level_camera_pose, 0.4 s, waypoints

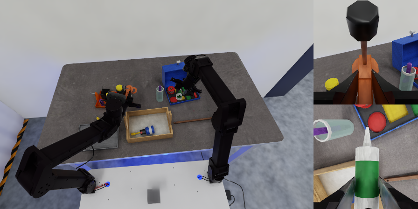R 120 708 538, -33 94 9, 91 34 -22, 32. L -145 638 494, 19 18 97, 98 7 -20, 16. Camera 881, 0 83 55, 100 1 0
R530677384467594509591534478032 L464659373519518597598507480016

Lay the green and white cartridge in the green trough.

R543691404483593533598513514000 L443655390479537590597499523000
